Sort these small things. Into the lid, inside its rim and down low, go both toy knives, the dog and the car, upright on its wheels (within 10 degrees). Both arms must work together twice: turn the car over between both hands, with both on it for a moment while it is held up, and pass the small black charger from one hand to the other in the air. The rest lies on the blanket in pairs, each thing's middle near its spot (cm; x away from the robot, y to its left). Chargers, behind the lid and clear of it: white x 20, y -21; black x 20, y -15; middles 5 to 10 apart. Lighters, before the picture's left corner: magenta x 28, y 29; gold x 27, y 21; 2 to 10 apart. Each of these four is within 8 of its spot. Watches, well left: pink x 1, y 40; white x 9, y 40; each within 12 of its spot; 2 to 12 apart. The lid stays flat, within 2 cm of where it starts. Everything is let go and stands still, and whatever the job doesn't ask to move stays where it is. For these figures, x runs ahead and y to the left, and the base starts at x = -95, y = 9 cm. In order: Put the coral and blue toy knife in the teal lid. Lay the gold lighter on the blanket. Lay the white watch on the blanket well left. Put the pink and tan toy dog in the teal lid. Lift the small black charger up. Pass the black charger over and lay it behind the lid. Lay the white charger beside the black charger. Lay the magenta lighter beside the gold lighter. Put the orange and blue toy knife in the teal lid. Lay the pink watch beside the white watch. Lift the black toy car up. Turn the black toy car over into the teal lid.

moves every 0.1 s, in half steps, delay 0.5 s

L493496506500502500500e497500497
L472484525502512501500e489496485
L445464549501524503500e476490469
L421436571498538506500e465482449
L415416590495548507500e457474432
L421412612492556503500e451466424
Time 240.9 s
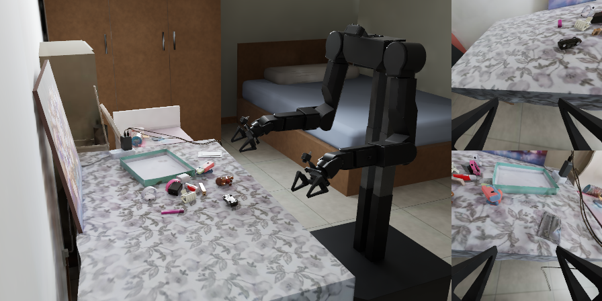C520 R508683770419555478465484592099e614659820 L563683640427553456459518589099e672658682

L435420631490562498500e447458420
L456430644487568495500e444448416
L487446646483570489500e445438414
L520468640479572483500e447430413
L549488626475572477500e451424419
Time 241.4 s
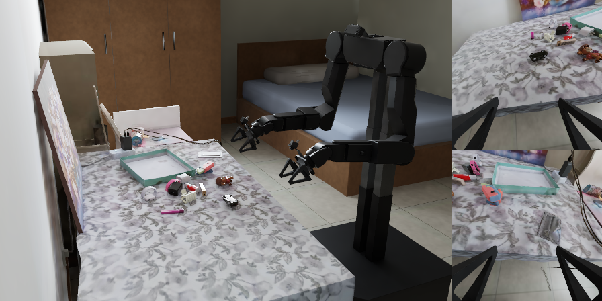C520 R508683770419555478465484592099e614659820 L549673656418553478484516597099e666654673

L576508603473568471500e456420423
L598520577474564470500e464418429
L616532548471560466500e472418437
L625536523471554464500e478420443
L626532504475546466500e484424450
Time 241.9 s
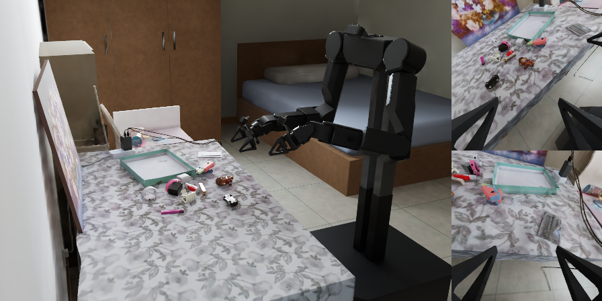C520 R508683770419555478465484592099e614659820 L545662692425563520544523587099e653641653

L619528489476540469500e492432458
L609522478482534471500e497442466
L589514478487526475500e498452473
L567510478488518482500e499462480
L542504487494512489500e501476487
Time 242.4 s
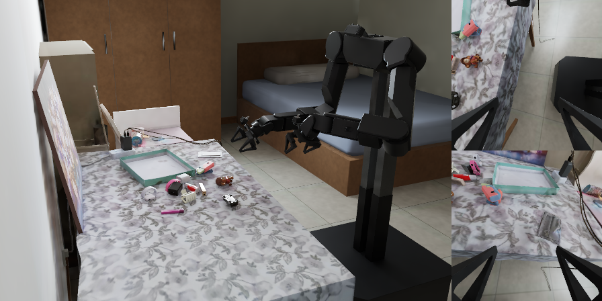C520 R508683770419555478465484592099e614659820 L571669707464587533586517547099e644622638

L524500495498506495500e502488494
L508498497
L506498496
L503498497
L504498495
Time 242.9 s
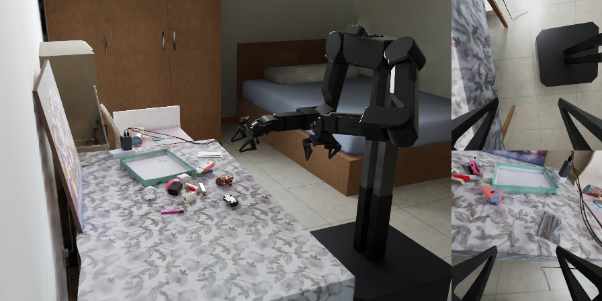C520 R508683770419555478465484592099e614659820 L592674703491596526597503525099e643611631

L504498495
L503498497
L505498498
L505498498
L505498498
L504498495
L504498495
L503500497
hold
L504500500
L504500500
L504500500
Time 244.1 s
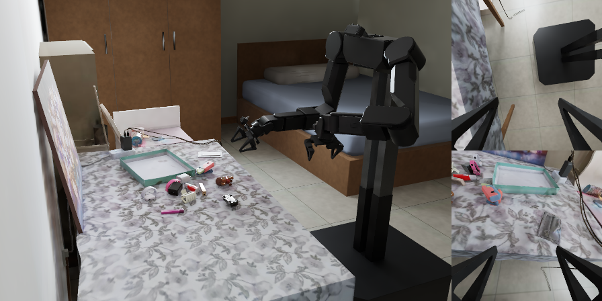C520 R508683770419555478465484592099e614659820 L594674703492597525597502523099e643610631

L504500500
L504500500
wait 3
R506498500502498501500e501498507
R525488497507494499500e504494528
R554476490512486498500e508488555
R589466483514476497500e514478586
R628470479516470492500e516470602
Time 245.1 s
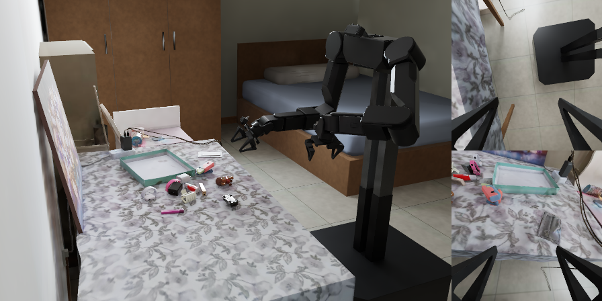C520 R508683770419555478465484592099e614658821 L594674703493597525597501523099e643609631

R667472467517464485500e516460608
R703476465514458478500e516452608
R729478474511454468500e513444605
R739478493512456462500e510442595
R730472509508460460500e505442582
R704466520505466461500e504448569
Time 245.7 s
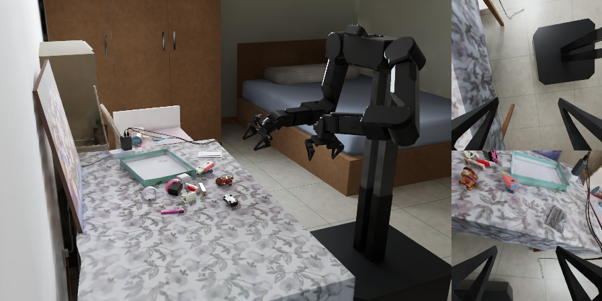C520 R528680767427564475451477584099e616654835 L594674703493597525597501523099e643609631

R661466525505472467500e503456551
R599472517502482479500e500472530
R543484507499492491500e499488513
R514492502
R509498504
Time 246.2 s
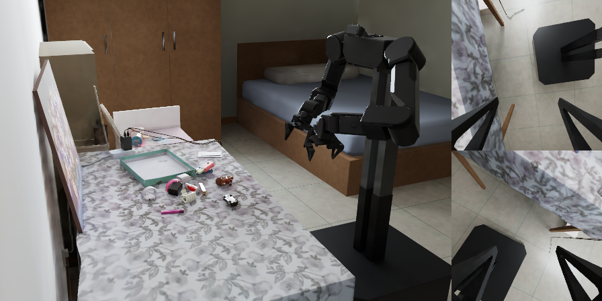C520 R581678766462586466422490561099e618642857 L594674703493597525597501523099e643609631

R507496503
R508498506
R507498503
R508498506
R509498504
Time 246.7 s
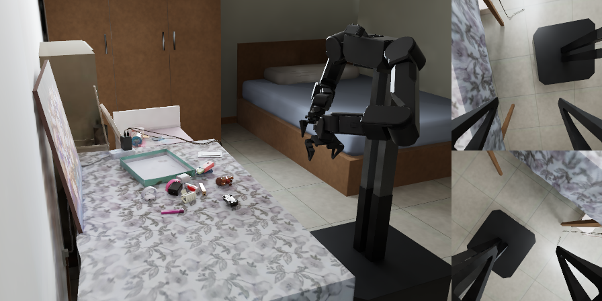C520 R598674769476590464415499553099e618637863 L594674703493597525597501523099e643609631

R509498504
R507498503
R507498503
R507498503
R509498504
R507498503
R507498503
R506498502
R506498502
R506498502
R506498502
R506500502
R504500502
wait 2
B505500500
B510499500
B515499500
B519498500
B521498500
B521497500
B521497500
B521497500
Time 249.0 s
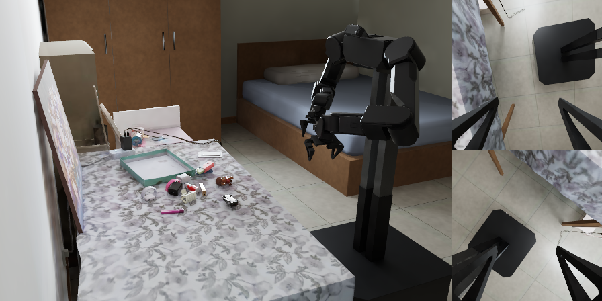C520 R598674769477590464415499553099e618637863 L594674703493597525597501523099e642609630

B521497500
B521497500
B521497500
B521497500
B521497500
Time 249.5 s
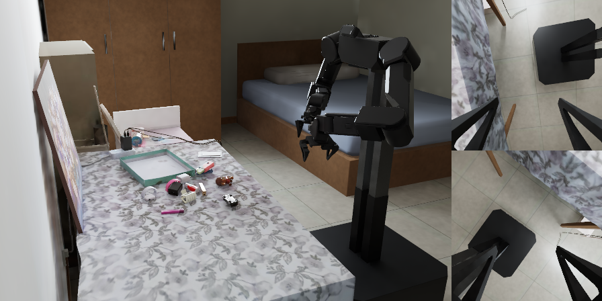C520 R592674767477590464415499553099e612637861 L588674701493597525597501523099e637609628

B521498500
B521498500
B521498500
B521497500
B521497500
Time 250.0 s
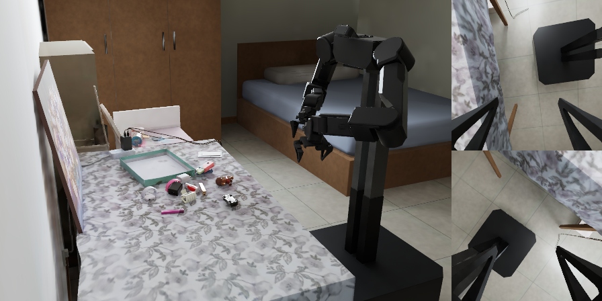C520 R586674765477590464415499553099e606637859 L582674699493597525597501523099e631609627

B521497500
B521497500
B521497500
B521497500
B521497500
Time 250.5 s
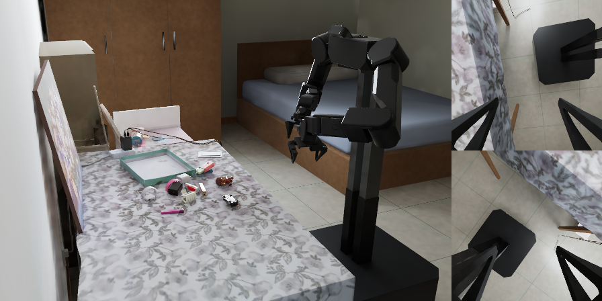C520 R580674763477590464415499553099e600637857 L576674697493597525597501523099e625609625

B521497500
B521498500
B521498500
B521498500
B521497500
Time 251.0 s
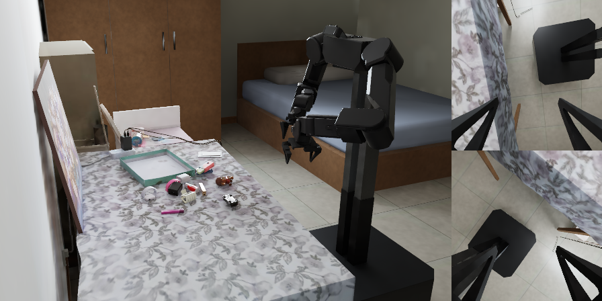C520 R574674761477590464415499553099e594637855 L570674695493597525597501523099e618609623

B521497500
B521497501
B521497501
B521497500
B520497500
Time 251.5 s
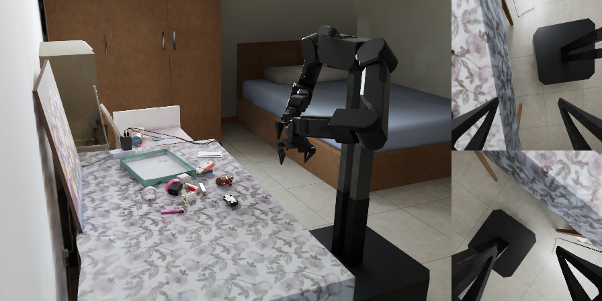C520 R568674759477590464415499553099e588637854 L564674693493597525597501523099e612609621

B520497500
B520497500
B521498500
B521498500
B521498500
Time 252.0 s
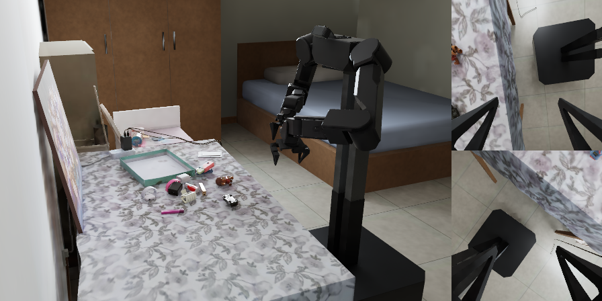C520 R562674758477590464415499553099e582637852 L557674691493597525597501523099e606609619

B521497500
B521497500
B521497500
B521497501
B521497501
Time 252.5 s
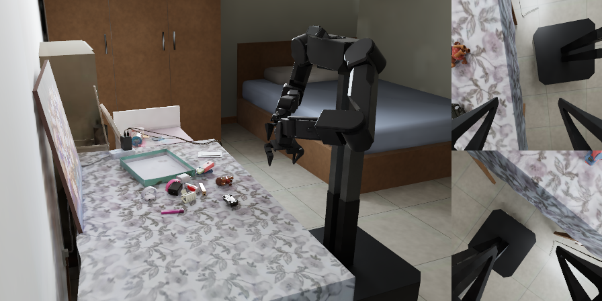C520 R556674756477590464415499553099e576637850 L552674689493597525597501523099e600609617

B521497500
B521497500
B521497500
B521497500
B521498500
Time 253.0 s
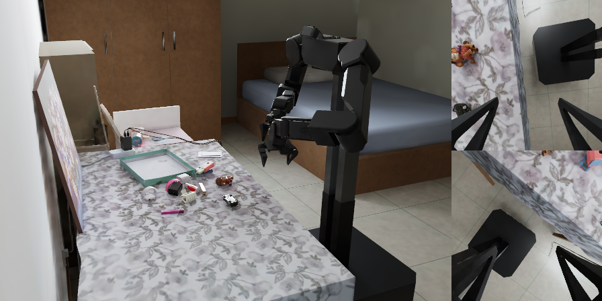C520 R550674754477590464415499553099e569637848 L545674687493597525597501523099e594609615

B521498500
B521498500
B521497501
B521497501
B521497500
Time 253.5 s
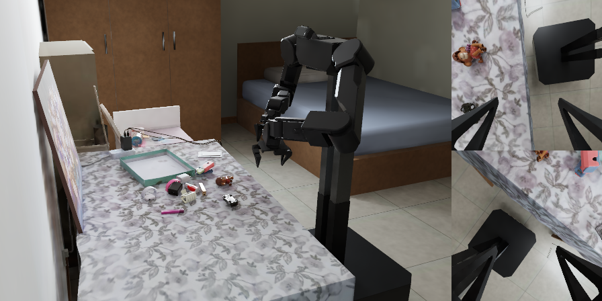C520 R543674752477590464415499552099e563637846 L539674686493597525597501523099e588609613

B521497500
B521497500
B521497500
B521497500
B521497500
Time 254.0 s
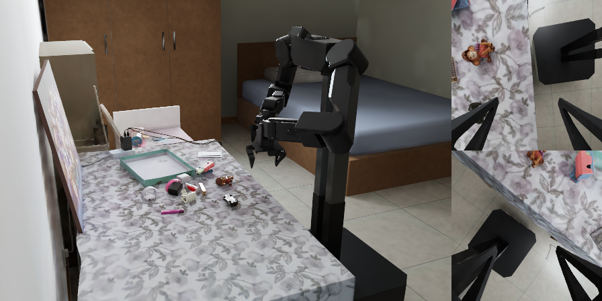C520 R537674750477590464415499552099e557637844 L533674684493597525597501523099e582609611

B521497500
B521498500
B521498500
B521498501
B521497501
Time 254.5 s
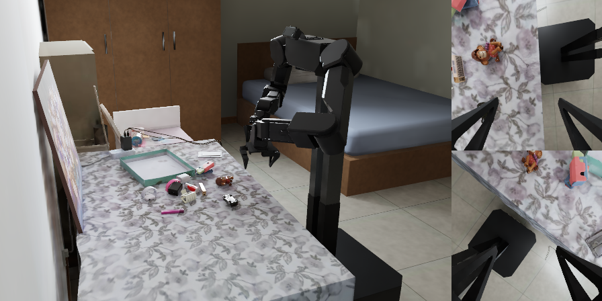C520 R531674748477590464415499552099e551637842 L527674682493597525597501523099e576609609

B521497500
B521497500
B521497500
B521497500
B521497500
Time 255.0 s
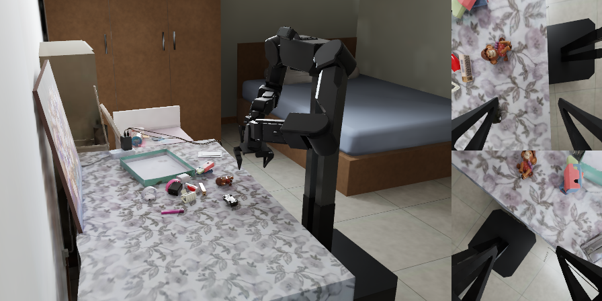C520 R525674746477590464415499552099e545637840 L521674680493597525597501523099e570609607

B521497500
B521497500
B520497500
B520498500
B520498501
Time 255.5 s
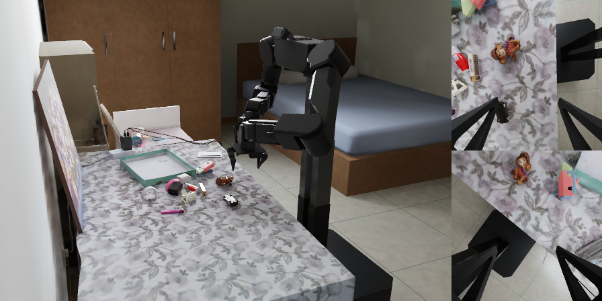C520 R519674744477590464415499552099e539637838 L515674678493597525597501523099e564609606

B521498501
B521497500
B521497500
B521497500
B521497500
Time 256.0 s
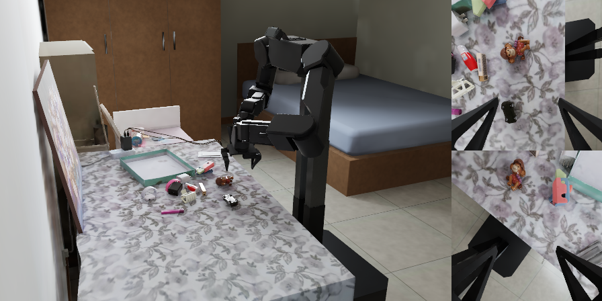C520 R513674742477590464415499552099e533637836 L509674676493597525597501523099e558609604

B521497500
B521497500
B521497500
B521497501
B521498500
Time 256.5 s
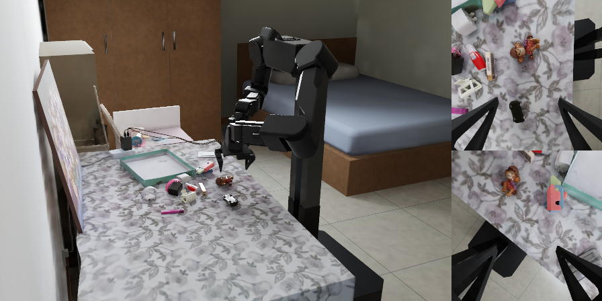C520 R507674740477590464415499552099e527637834 L503674674493597525597501523099e552609602

B521498500
B521498500
B521497500
B521497500
B521497501
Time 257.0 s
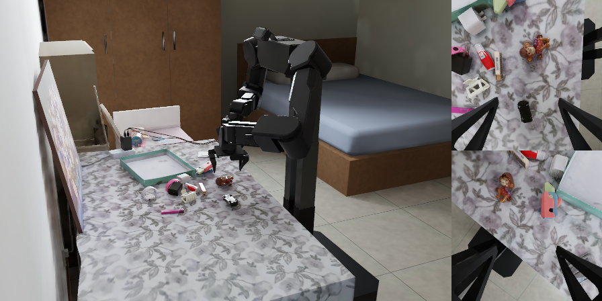C520 R501674738477590464415499552099e521637833 L497674672493597525597501523099e546609600

B521497501
B521497500
B521497500
B521497500
B521497500
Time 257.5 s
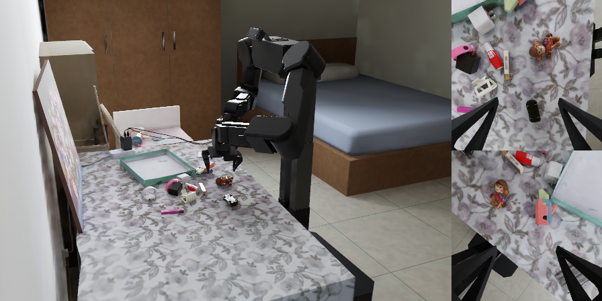C520 R495674736477590464415499552099e514637831 L491674670493597525597501523099e540609598

B521497500
B521497500
B521498500
B521498501
B521498501
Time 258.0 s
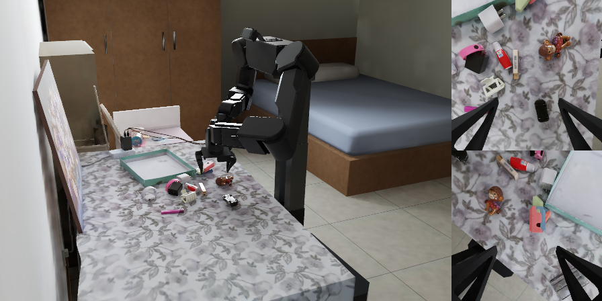C520 R489674734477590464415499552099e508637829 L485674668493597525597501523099e534609596

B521497500
B521497500
B516497500
B511498500
B506499500
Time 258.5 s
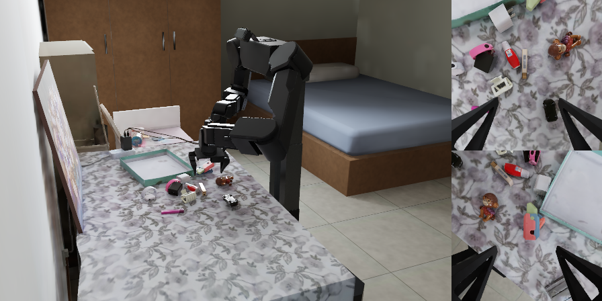C520 R483674732477590464415499552099e502637827 L479674666493597525597501523099e528609594

hold
hold
hold
R502510501500500500473 L502508505500500500460
R502520501500500500473 L507518509500500500460
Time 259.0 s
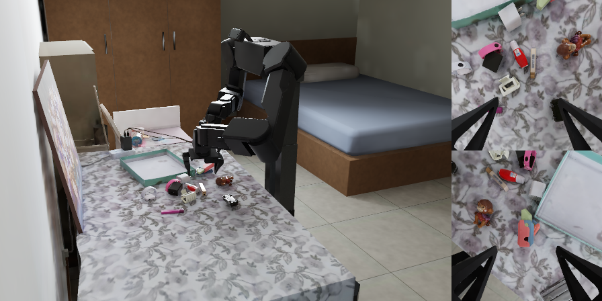C520 R477674731477590464415499552099e497637825 L474674664493597525597501523099e523609593

R506538502503500499485 L514536519501500498460
R508554506 L523550529502500496470
R503566499506502496500 L519570536502502494486
R496570488506502496500 L507580529
R489568480 L500582520
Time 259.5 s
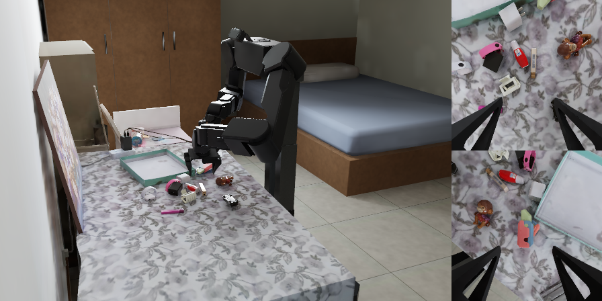C520 R477674730477590463415499552078e497637825 L473674664492597525597502523075e522610593

R487562473 L504580517
R481548479 L506566516
R484540480 L507556514
R489524485 L505534509
R492512488 L506520507
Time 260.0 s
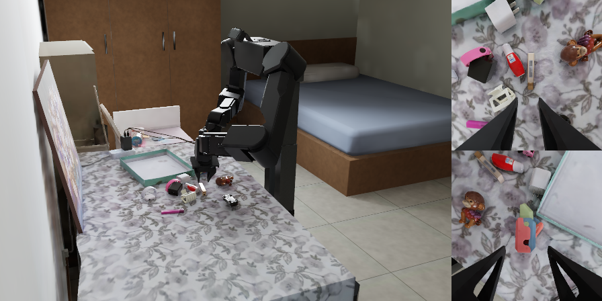C520 R478684730478591465415499552071e498638824 L474685670491596526597503522034e521616597

R493506491 L507512505
R493506491 L507512505
R493506491 L507512505
R493506491 L507512505
R493506491 L507512505
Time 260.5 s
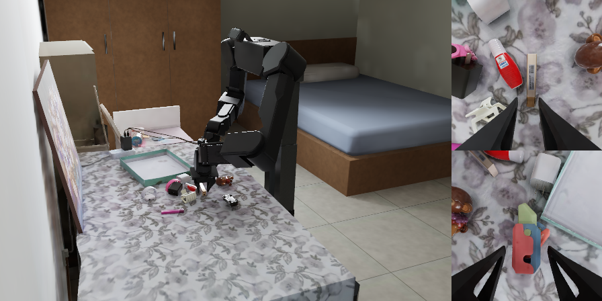C520 R476693728478592466415499553071e498641821 L474696672492596525597502523034e520621601

R493506491 L507510505
R495504491 L503506503
R498502495
hold
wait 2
R499500497500500500460 L502500501500500500466
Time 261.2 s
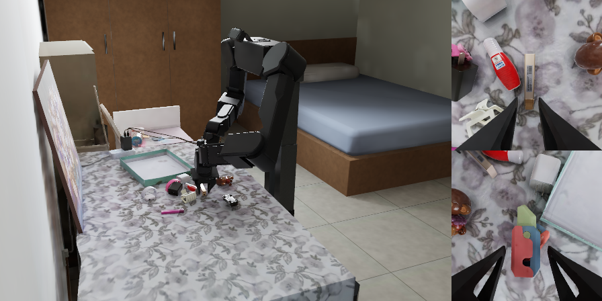C520 R476693727478591466415499553071e498641820 L475697672493597525597501523034e520622601

R500500500500500500460 L502500501500500500466
R500500500500500500460 L502500501500500500480
R502500501500500500460 L502500501500500500488
R502500501500500500460 L502500501500500500488
R501500503500500500460 L502500501500500500488
R502500501
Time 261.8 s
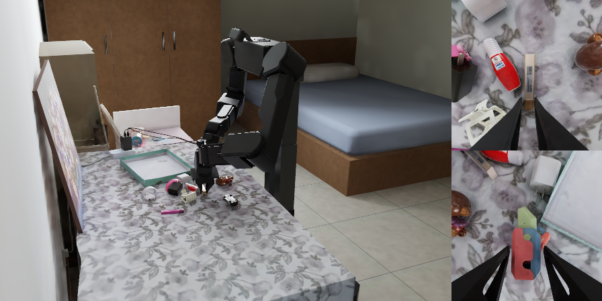C520 R475693727478591466415499553050e498642819 L475697672493597525597501523016e520622601

R501502503
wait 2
R501480503 L502480501
R501460503 L500460500
R485432500499488502490 L492424494
R466410499498476504490 L478396484501498503490
R440424508504464506490 L434402444497484507490
R434448513506458507490 L410426425497474507490
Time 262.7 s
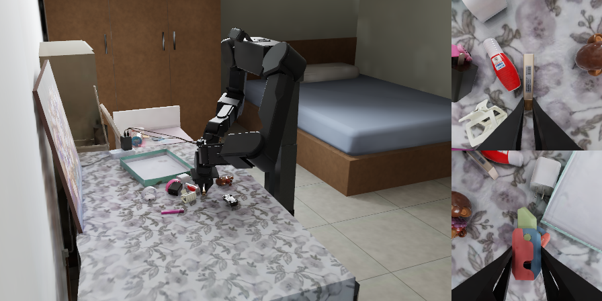C520 R475693727478591466415499553042e497641819 L475697672493597525597501523013e519622601

R431470514506458507490 L407462411494462504490
R435486520507458505490 L403486401492452503490
R431502525508460506490 L407494400496452500490
R432506528508458506490 L405492400496452500490
R433508526507458503490 L399488399495450502490
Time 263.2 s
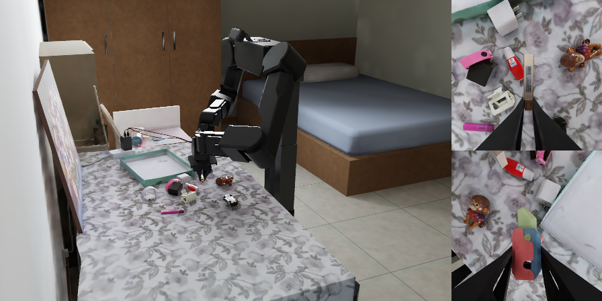C520 R472681725489593464406503534042e486637821 L472682671495597526596498528013e519617598

R431508525506460502490 L399488406497452503490
R428512526506462502490 L400486417498454504490
R433516526504462502490 L400486419500454504490
R435522527500462500490 L401490415501454507490
R435528525500464500490 L400496413501452507490
